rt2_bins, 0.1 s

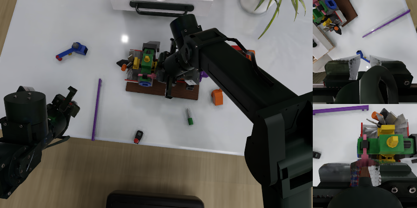R 452 30 142, 0 50 -86, 100 -5 -3, 12. L 322 239 214, 56 -3 -83, -68 55 -48, 21. Camera 207 12 773, 24 2 -97, 7 -100 0

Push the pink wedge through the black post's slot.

0 128 124 129 126 129 128 255 128 128 128 128 128 128 188
